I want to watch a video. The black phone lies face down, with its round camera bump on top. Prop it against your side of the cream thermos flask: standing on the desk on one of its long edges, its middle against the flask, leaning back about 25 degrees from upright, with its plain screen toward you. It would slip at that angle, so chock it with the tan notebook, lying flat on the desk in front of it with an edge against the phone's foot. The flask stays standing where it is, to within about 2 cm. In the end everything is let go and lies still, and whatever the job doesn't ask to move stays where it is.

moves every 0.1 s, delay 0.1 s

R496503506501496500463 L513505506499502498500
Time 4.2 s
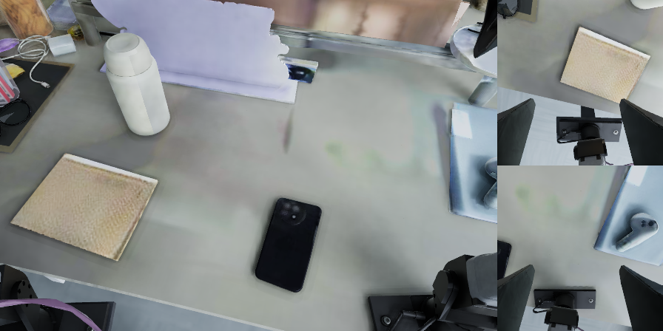C555 R584563346498587549600500503087 L406565340498590544600498507087

R493506512502492500463 L525511513498503497500
R492506512502492500479 L524510512498503497500
R488508512502490501500 L527512512497502497500
R486508514502488501500 L531512512497502496500
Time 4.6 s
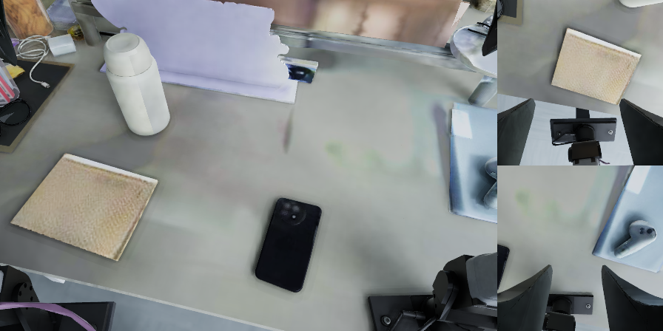C555 R584564348498586550600499506050 L411568342502591542600496503087

R484509515503486502500 L538514513497503496500
R487507511502488502500 L528512510497501497500
R486508510502488502500 L529511507497501497500
R484508513503487501500 L533512507498501497500
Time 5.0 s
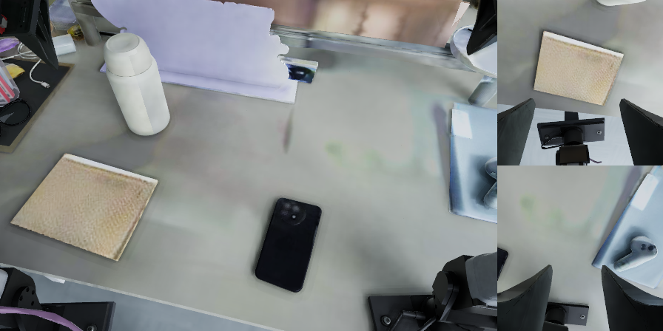C555 R581567353492585553599499516050 L423572346508592538600492499087

R482509514503486501500 L540515507497503497500
R485507510502488501500 L530512505497501498500
R485508510502488501500 L529512503497501498500
R484508512503487501500 L533512501497501498500
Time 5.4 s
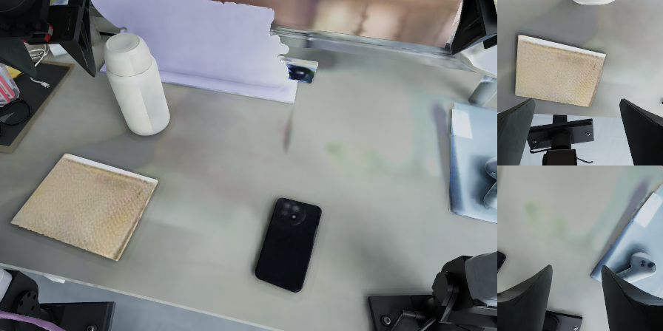C555 R578569357487583554597499525050 L434576348512593535599489495087

R481510513503486502500 L540515500496502498500
R484508509502488502500 L530513500497501499500
R484509509502488501500 L529513498497500499500
R482508510503487501500 L532513496497501499500
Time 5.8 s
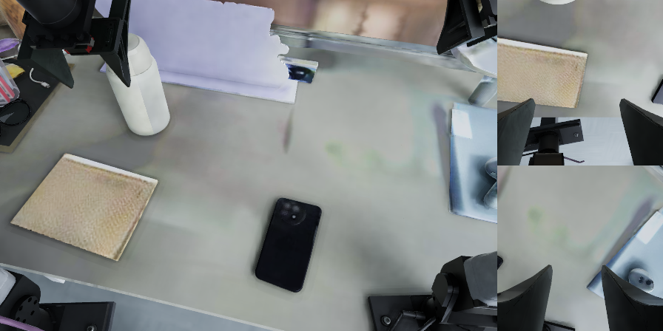C555 R574571361481581556594498534050 L445581347516594530599486491087

R480510512504486501500 L539515495496502499500
R483508508502488502500 L530513496497501499500
R483509507502488502500 L529514494497501500500
R482508509503487501500 L531513491497501500500
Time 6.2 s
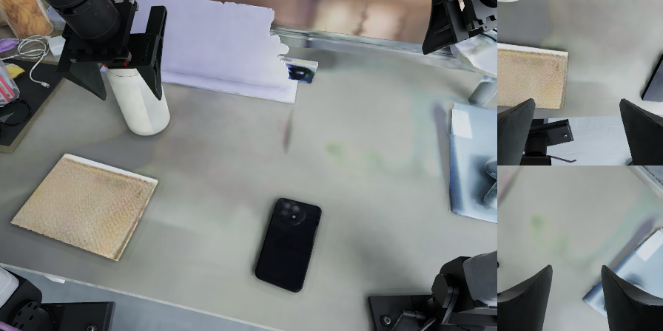C555 R571574364476579556590496543050 L456585345518595526598485488087

R479510510504486501500 L538516488497502500500
R483508507503488501500 L529513491497501500500
R482509506503488501500 L527513489497500500500
R481508507503487501500 L529514487497500500500
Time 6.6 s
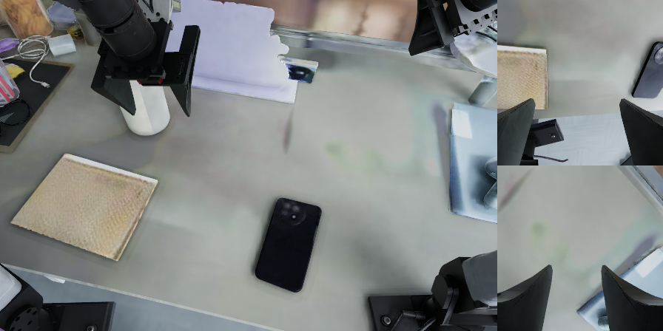C555 R567576367471577557586495551050 L466589342519596522598484485087

R479510507504486502500 L535517483497502501500
R482508505503488502500 L527514487497501501500
R482509504503488502500 L525514486497501501500
R480507506504487501500 L527514483498501501500
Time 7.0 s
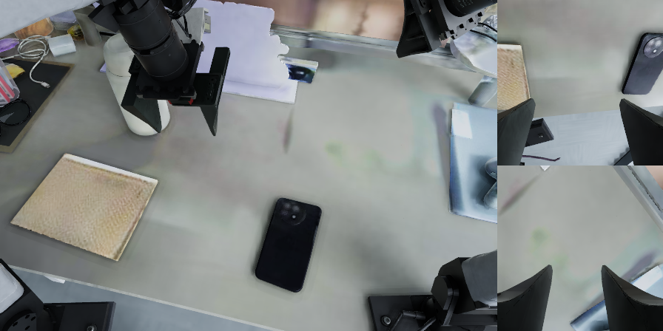C555 R563579370465574557580492559050 L477594336519597517597484483087

R478509506504486501500 L532517478497502501500
R481508504503488501500 L525514483
R481509503503488501500 L523515482498500502500
R480509504504487502500 L524515480498500502500
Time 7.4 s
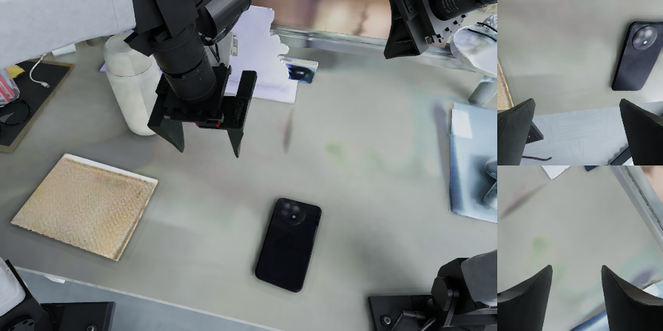C555 R559580372460572557575490566050 L485598330519597514597484480087

R478510504504486502500 L529517474498502502500
R481509502502488501500 L522515480
R480508501503488501500 L519515479498500502500
R479508503504487501500 L520516477498500502500
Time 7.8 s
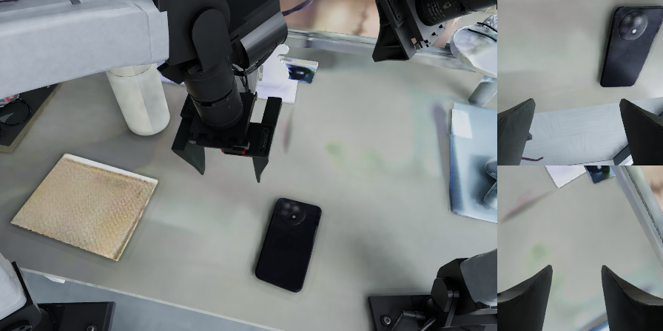C555 R555583374454570555567487573050 L494603322519598511596484477087

R478509502505486502500 L524518471498501503500
R481508501503488502500 L519515477499501503500
R481509499503488502500 L517516476499501503500
R479508500504487502500 L517517475500501502500
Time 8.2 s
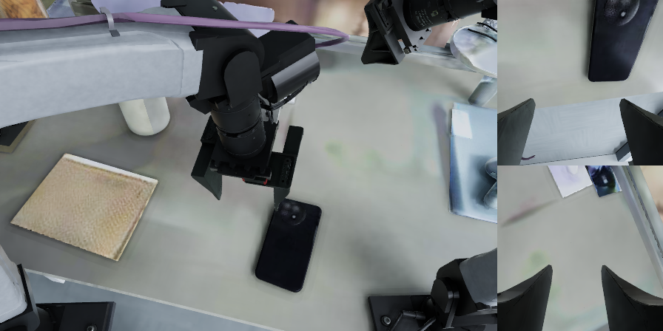C555 R551585375449567554560483578050 L500608313517598507596486474087

R476510500505486502500 L519520469499501503500
R480508499504488501500 L514516476499501503500
R477510498504486501500 L513516476499500503500
R474511499506484502500 L514517473500500503500
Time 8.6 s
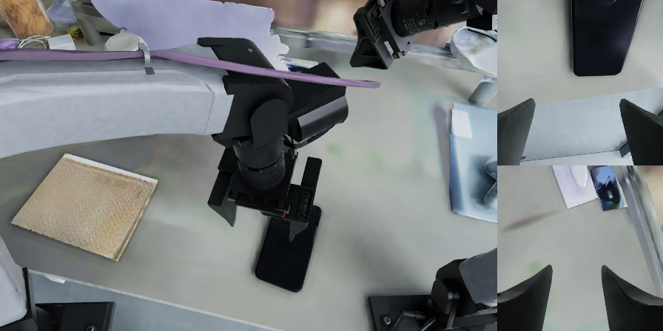C555 R546587376444564552553479582050 L506613304515599505595487472087

R477510498505486502500 L511514477
R475511496505485502500 L509517476500501503500
R473510496507483502500 L509518477501501503500
R477509496505486502500 L507515482
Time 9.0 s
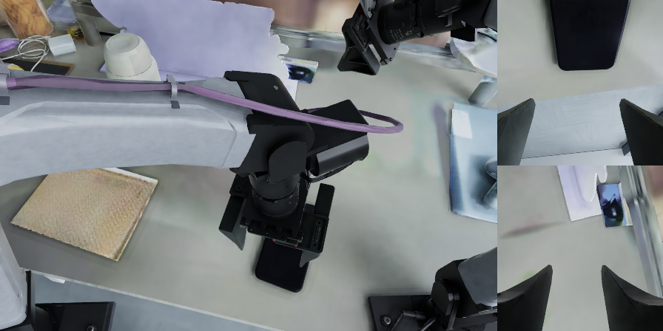C555 R540590377437560550543473586050 L509617296513599504595489470087

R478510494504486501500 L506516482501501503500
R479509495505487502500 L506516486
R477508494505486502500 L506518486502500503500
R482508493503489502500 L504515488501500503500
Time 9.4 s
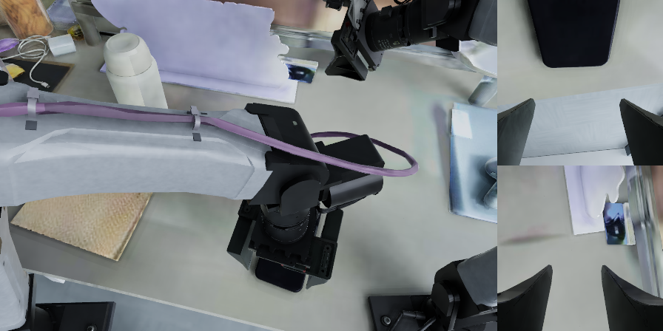C555 R535592377432557546533468589050 L512621289511599504594491468087

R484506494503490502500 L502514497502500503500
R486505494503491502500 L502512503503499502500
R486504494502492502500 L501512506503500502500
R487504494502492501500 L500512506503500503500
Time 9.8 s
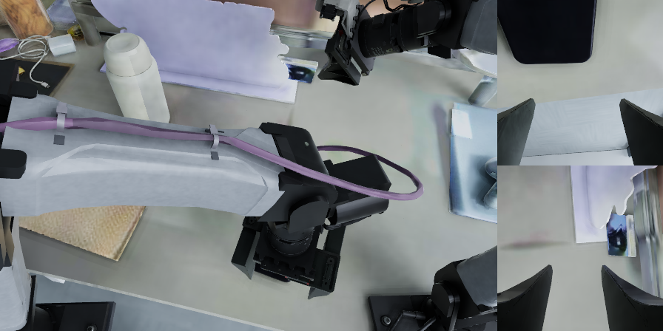C555 R532594376428555543527465589050 L513625288509600504594493468087

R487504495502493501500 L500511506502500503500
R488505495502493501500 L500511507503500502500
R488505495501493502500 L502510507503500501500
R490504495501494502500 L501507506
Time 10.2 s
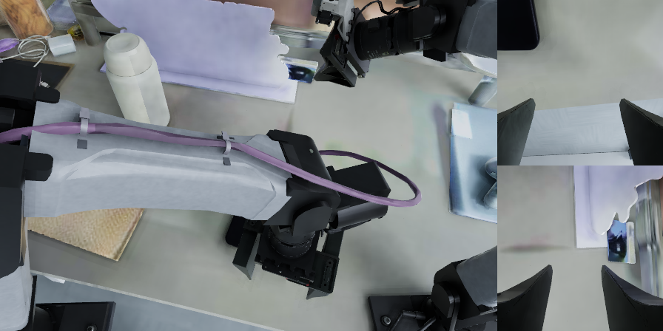C555 R530594376427554542524462589050 L513628288507600505595495468087

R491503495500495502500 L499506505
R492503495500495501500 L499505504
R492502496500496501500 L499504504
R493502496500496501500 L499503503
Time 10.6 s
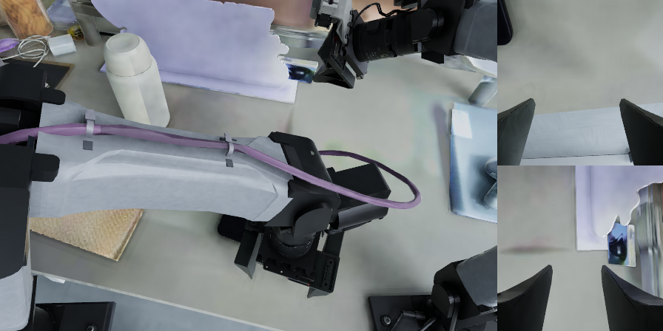C555 R529595376426553541523462590050 L513629289507600506595495468087

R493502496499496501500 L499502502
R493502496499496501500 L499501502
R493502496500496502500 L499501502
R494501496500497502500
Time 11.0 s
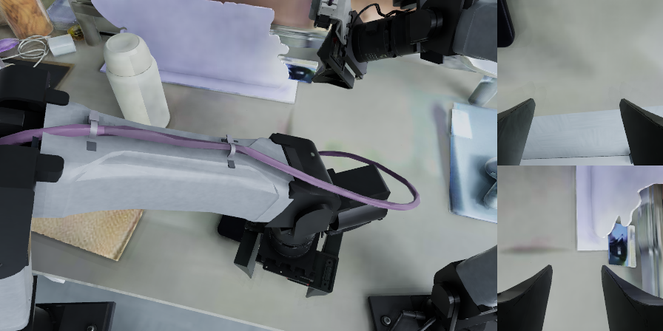C555 R529595376426553541522462590050 L513629289506600507595496468087

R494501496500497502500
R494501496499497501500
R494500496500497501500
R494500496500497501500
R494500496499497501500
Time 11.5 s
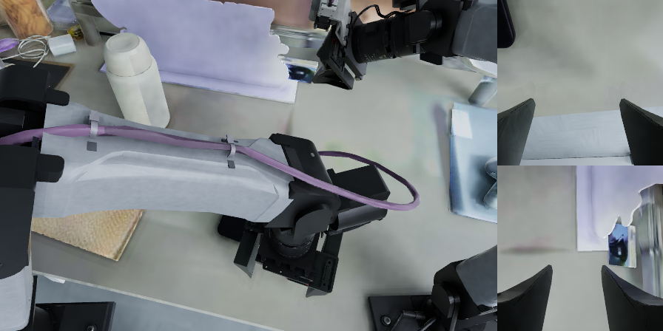C555 R529595376426553541522462590050 L513630289506600507595496468087

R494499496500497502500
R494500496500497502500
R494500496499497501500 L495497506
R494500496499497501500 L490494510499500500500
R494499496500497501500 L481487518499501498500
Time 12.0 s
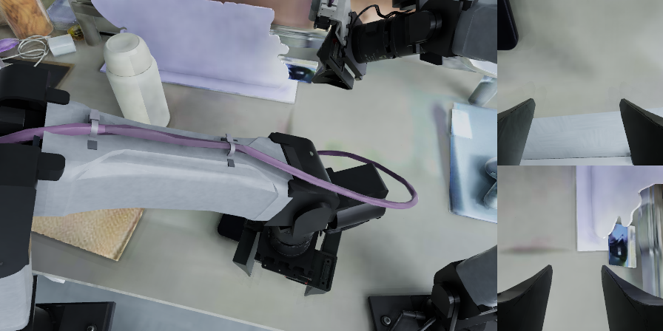C555 R529595376426553541522462590050 L512630291505600507595497468087

R494499496500497502500 L475480522498502496500
R494499496500497502500 L481475516499502495500
R494499496500497501500 L483471515499503492500
R494499496500497501500 L480474513499504493500
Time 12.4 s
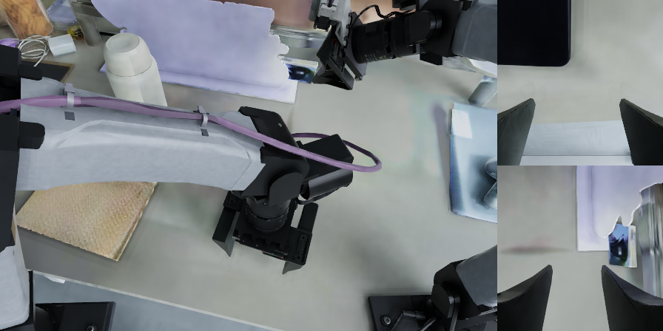C555 R529596376426553541522462590050 L504630298503600506595499470087

R494499496500497501500 L479477513498503494500
R494499496500497502500 L486485513500503495500
R494499496500497502500 L492493509500504496500
R494499496500497501500 L495497507500503497500
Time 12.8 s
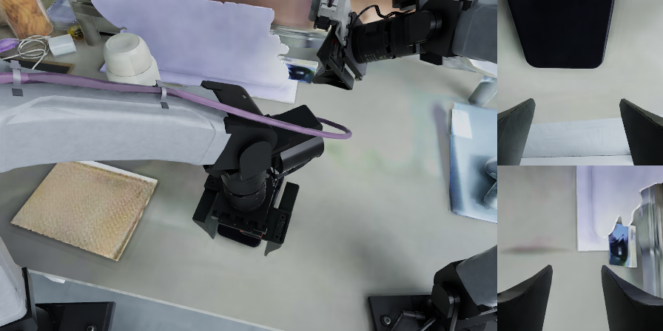C555 R529596376426553541522462590050 L497626304505600507595497468087

R494499496500497501500 L498495505500503497500
R494499496500497501500 L501496503500502497500
R494499496500497502500 L503498502500502497500
R494499496500497502500 L503500501
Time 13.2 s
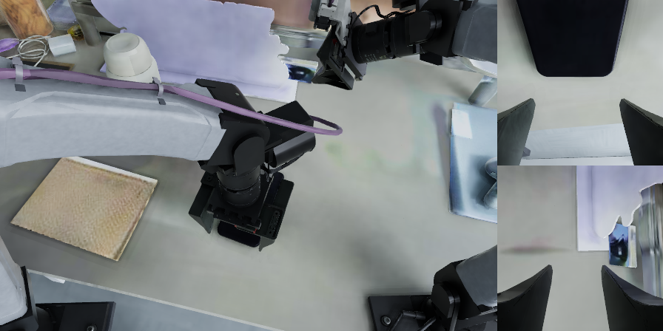C555 R529596376426553541522462590050 L495628307506600507594497466087

R494500496500497501500 L502502501499500499500
R494499496500497501500 L502504501
R494499496500497501500 L503506502499500500500
R494499496500497502500 L502504501
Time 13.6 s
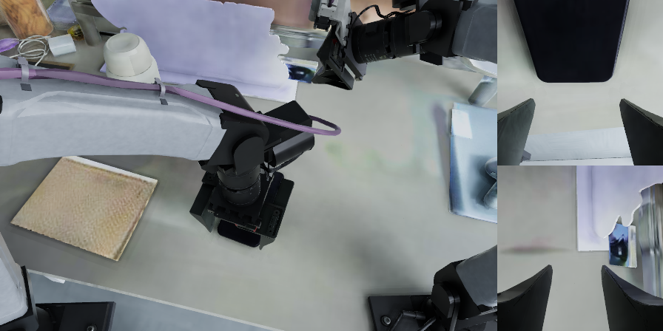C555 R529596376426553541522462590050 L496629308506600507594497466087

R494499496500497502500 L502501500
R494499496500497501500 L502499499
R494499496500497501500 L502498499
R494499496500497501500 L502498499
R494499496500497502500 L502498499
R494499496500497502500 L502498499
R494499496500497501500 L502499499
R494499496500497501500 L502498499
R494499496500497501500 L502498499
R494499496500497502500 L502498499
R494499496500497502500 L502498499
R494499496500497501500 L502498499
R494499496500497501500 L502499499
R494499496500497501500 L504503497500500500500
R494499496500497502500 L506508495500500501500
R494499496500497502500 L505512494500500502500
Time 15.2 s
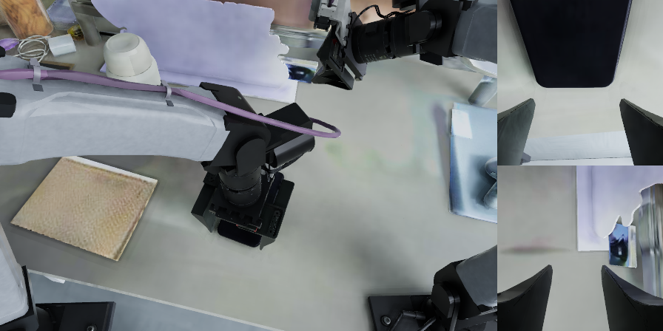C555 R529596376426553541522462590050 L496630308506600507594497466087

R494499496500497501500 L502513495499500504500
R494499496500497501500 L501509495499500503500
R494499496500497501500 L501507496
R494499496500497502500 L503503503503500500500
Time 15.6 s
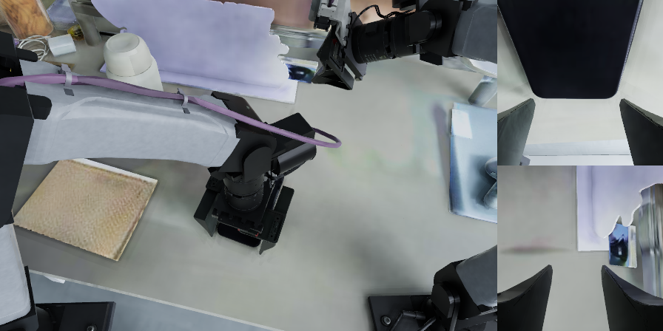C555 R529596376426553541522462590050 L496634308503600505594499466087

R494499496500497502500 L504501509505500499500
R494499496500497501500 L505501516507500499500
R494499496500497501500 L507501520509501498500
R494499496500497501500 L508501523511501497500
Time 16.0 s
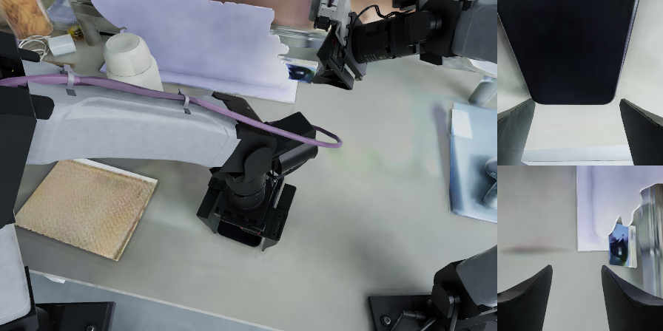C555 R529596376426553541522462590050 L497635310505599509594499466087

R494499496500497502500 L507499524511500498500
R494499496500497502500 L502499518508500499500
R494499496500497501500 L501499514506500500500
R494499496500497501500 L500499509504500500500
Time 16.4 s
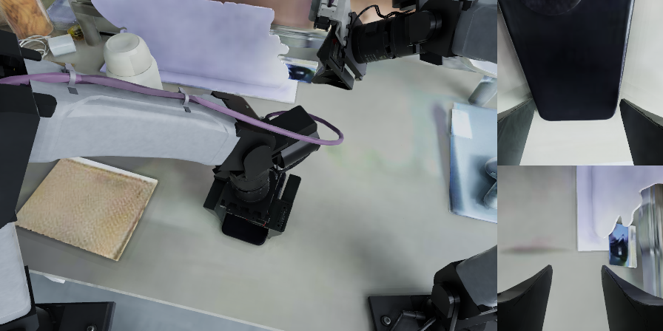C555 R529596376426553541522462590050 L500635316508598518594498465087

R494499496500497501500 L499499506503500501500
R494499496500497502500 L500499504502500501479
R494499496500497502500 L500499504502500500479
R494499496500497501500 L500499503502500500484
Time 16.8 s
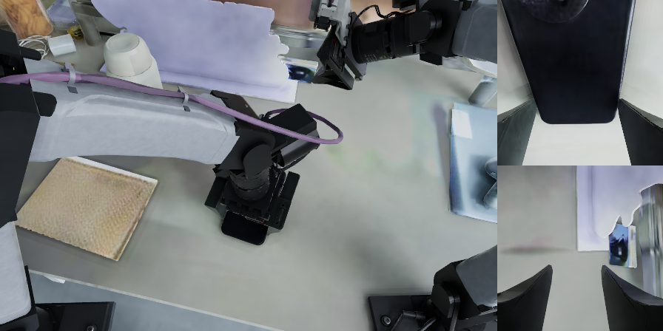C555 R529596376426553541522462590050 L500635317508598520594499465083

R494499496500497501500 L500499503502500500484
R494499496500497501500 L500499503502500500484
R494499496500497502500 L497487502
R494499496500497502500 L494475500503500498490
R494499496500497501500 L488464497503500498490
R494499496500497501500 L485453494504500497490
R494499496500497501500 L485447494505499495490
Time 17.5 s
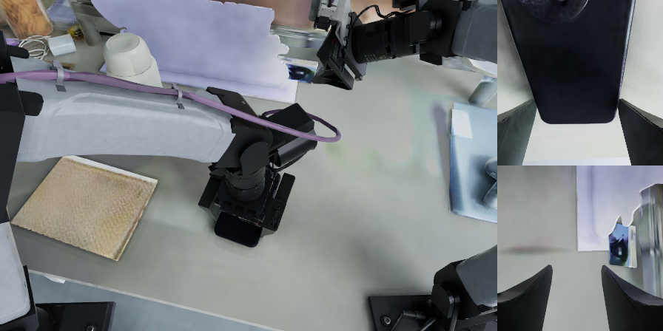C555 R529596376426553541522462590050 L496632315505598518594502465083

R494499496500497502500 L485448494505499494490
R494499496500497502500 L491462497505499495490
R495500497500497501500 L497476501504499495490
R495500497500497501500 L499485503504499497490
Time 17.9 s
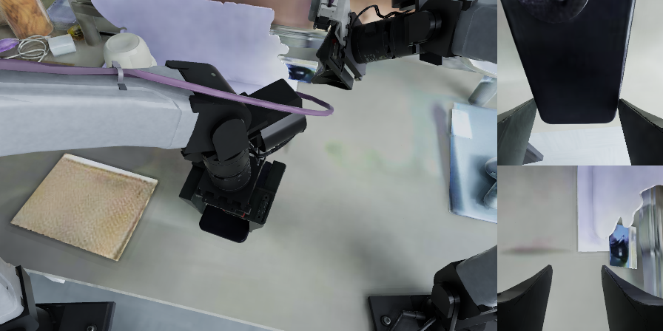C555 R529595376425553541522462590050 L492621312507598519594500465083

R495499497 L499487502503499497490
R495500497 L499487502503499497490
R495500497 L499487502503499497490
R495500497 L499487502503499497490
R496500497 L499487502503499497490
R496500497 L500488502503499497490
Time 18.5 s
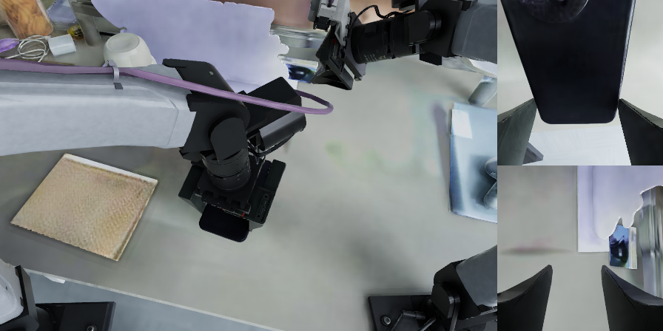C555 R529595376425553540521462590050 L492620312508598519594499465083

R496500498 L500492502503499498490
R497500498 L499496502
R497500498
R497500498
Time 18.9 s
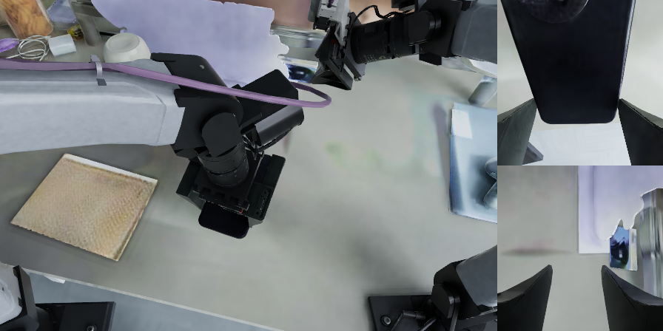C555 R528595375425552540521462590050 L492618313510597521594498465083

R497500498
R497500498
R498500499
hold
hold
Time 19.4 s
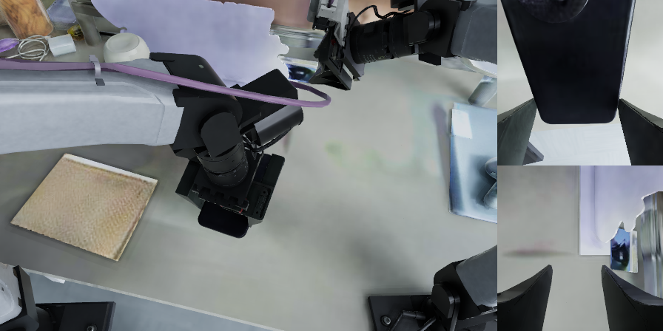C555 R528595375424552539520462590050 L492617313510597522594499465083

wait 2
R493504500502496501500 L492499504498503501490
R485506499505493501500 L483497508496506502490
R476510497509488501500 L472494512494511503490
R472513494511486501500 L467492512492516502490
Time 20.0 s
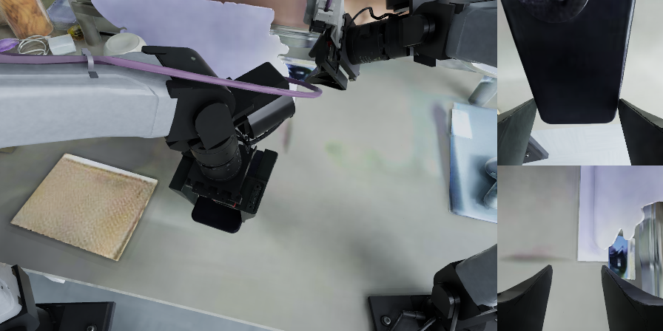C555 R525596375422550537516458589050 L487617315508598521594500466083

R479512495509488501500 L475494507493516500490
R479512492509488501500 L475494505492519499490
R476511492511486502500 L472493504490521498490
R479510491509488502500 L476495503491518498490
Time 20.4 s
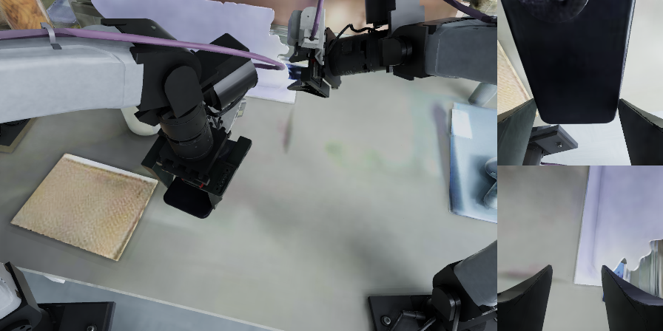C555 R517599374417545533506449586050 L478614320507599516591501458083

R478512488509487502500 L475495503492520495490
R475511486512486502500 L473495502491522493490
R480509488509488502500 L479496499492519494490
R480511485510487502500 L480498500493520492490
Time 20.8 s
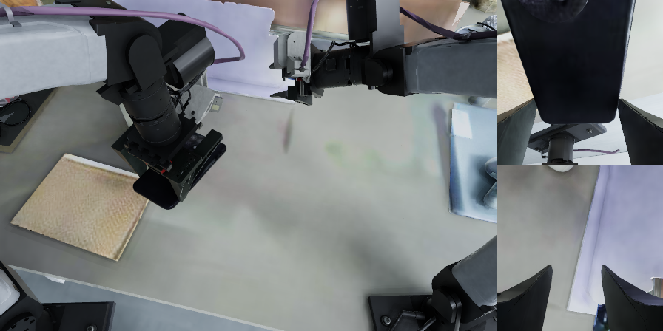C555 R508602371411538524494438578050 L464612323509599505584496445083

R478509484513486503500 L478500499492522490490
R473511477514484503500 L471502498492522488490
R472513473514483503500 L471504498494524485490
R474512471515483504500 L476506497496525482490
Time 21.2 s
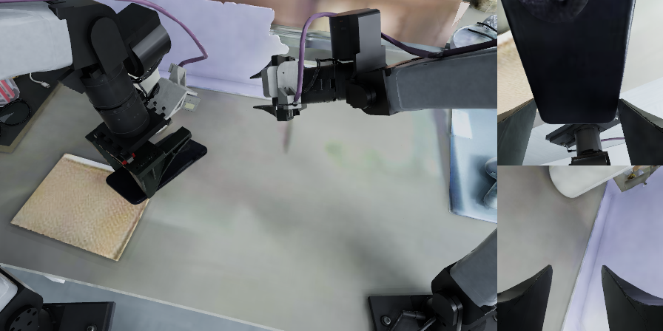C555 R499604366406532515486427567050 L453612324514599497575487435083

R476512469516483505500 L479507496498525481490
R477511467515483505500 L483508495500525480490
R478511465515483505500 L485508495502524479490
R480509464515483505500 L491506496503521479490
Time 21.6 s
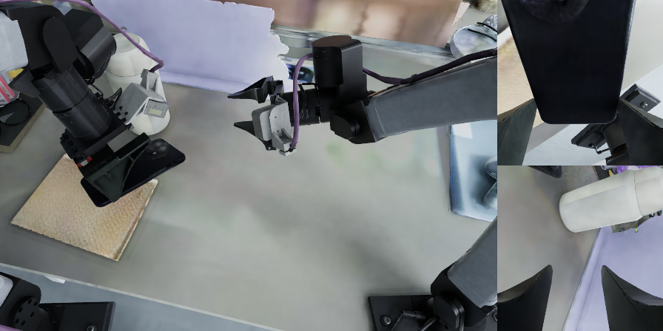C555 R490607356403524502480415548050 L441614323526596493561478424083

R482509463515484505500 L497505497504518481490
R489507474511489504500 L505502498503515484490
R490506478509491504500 L510500499502511487490
R491505481508492504500 L513499499501507490490
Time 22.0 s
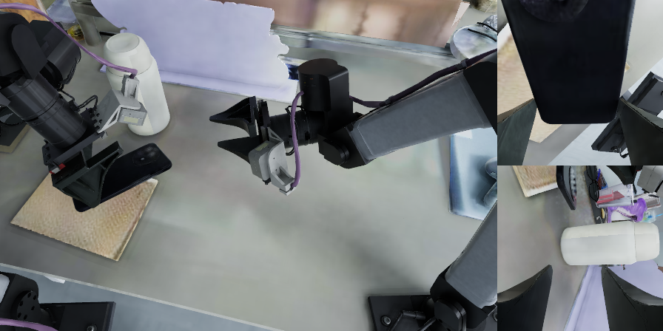C555 R484609346402519489479407531050 L436616322535593492548475416083

R490506479507492503500 L513499498499505491490
R493506483505494502500 L512499498499503492490
R493504490503497501500 L512499499499503492490
R492503495 L512499499498502492490
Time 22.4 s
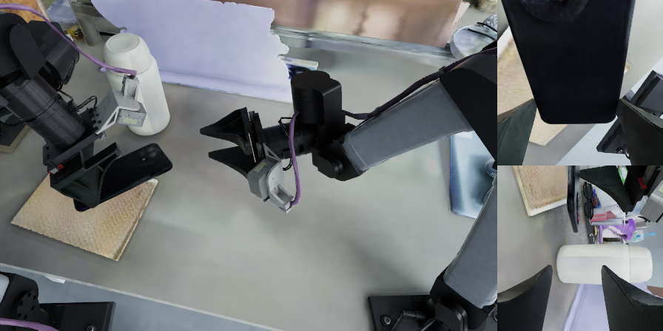C555 R481609340403516482480405523050 L436616322536593492545475414083

R492504497 L512499499498502492490
R492502500 L512499499498502492490
R492501502 L511499499498502493490
R491500504501503500500 L511499499499502493490
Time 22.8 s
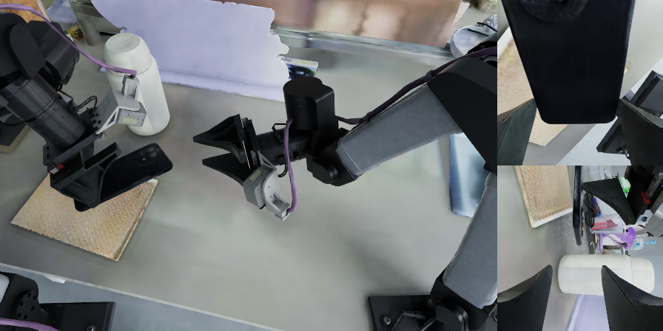C555 R478611336404516478479404521050 L436616322536593492545475414083

R491500506501504500500 L511499499499502493490
R493499508501504500500 L511500499498502493490
R495496510501504501500 L511500499498502493490
R497494510501504501500 L511499499499502493490
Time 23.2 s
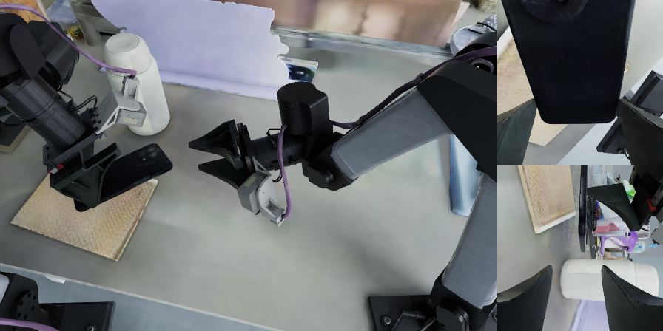C555 R476612335404517478478405521050 L436616322536593492545475414083

R497494510501504501500 L511499499499502493490
R497494510500504501500 L511500499498502493490
R497494510500504501500 L511500499498502493490
R497495510500504500500 L511500499499502493490
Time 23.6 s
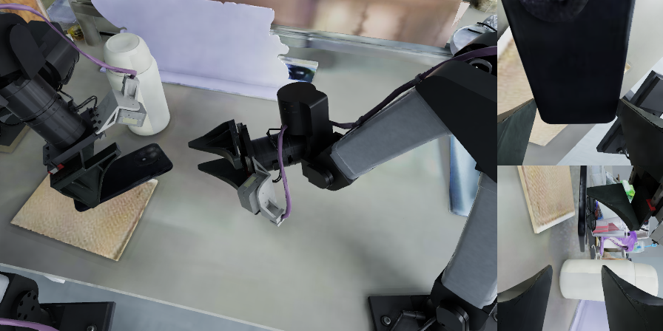C555 R476612335404516478479404521050 L436616322536593492545475414083

R497495510500504500500 L511500499499502493490
R497495510501504500500 L511500498498502493490
R497494510501504501500 L511499498498502493490
R497494510501504501500 L511499499498502493490
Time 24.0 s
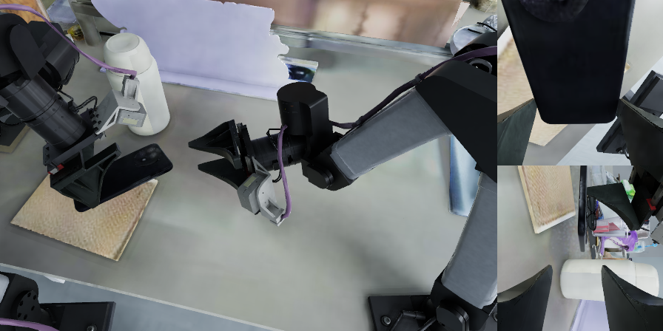C555 R476612335404517478479405521050 L436616322536593492545475414083

R497494510501504501500 L511499499499502493490
R497494510501504501500 L511499499499502493490
R484495511501504502500 L511499499499502493490
R472496513501504503500 L511499499499502493490
R461499512501505504500 L511499499499502493490
R458500512500506505500 L510499499499502493490
R462501511499507504500 L508500499499502495490
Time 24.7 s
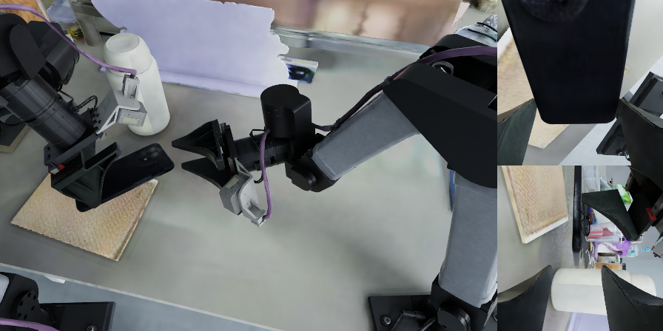C555 R467612335404513477483403517050 L437616322539592491544474414083

R468501511497507503500 L505501499499501497490
R481498513498507503484 L504501500
R490495513498507502484 L503501499
R496495513498506501491 L503501499
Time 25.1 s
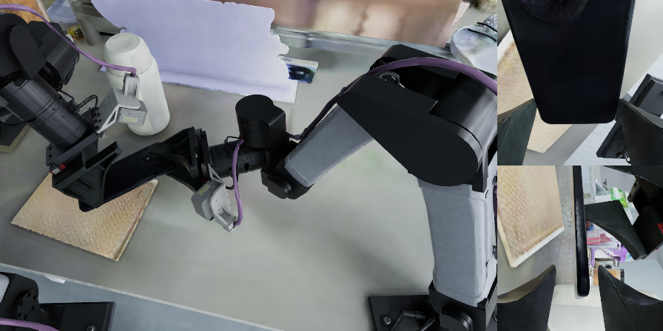C555 R458614335403510477486403518039 L438615322541591491542473414083

R496493512499505501500 L503501499
R496493511499505501500 L503501499
R496493511499505501500 L503501499
R497494510499505501466 L503501499
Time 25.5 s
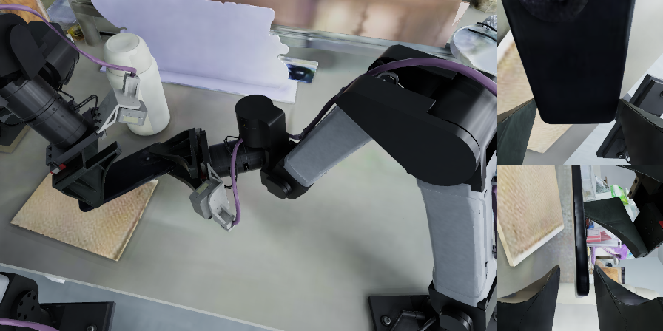C555 R458614335403510478486403519034 L438615322541591491542473414083

R496494510499504501466 L503501499
R497494510499504501485 L502501500
R497492510501504502491 L502501499
R496492510501504502491 L502501499
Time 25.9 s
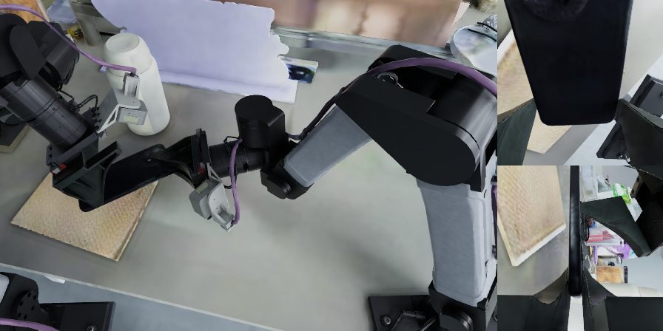C555 R458615335403510479485403520009 L438615322541591491542473414083

R496492510501504502491 L502501499
R496492510501504502491 L502501499498500499514
R497492510501504502491 L502501499498500499505
R496492510501504502491 L502501500
